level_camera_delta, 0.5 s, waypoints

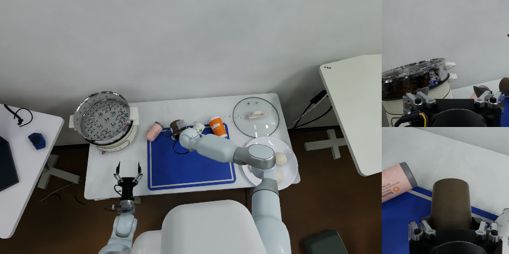R -84 1281 560, -22 85 48, 90 -1 43, 74. L -321 1129 333, -6 6 100, 98 21 5, 90. Camera 1313, -1 91 42, 100 1 0

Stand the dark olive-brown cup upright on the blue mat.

R510490353500500500489 L570504529470544468500
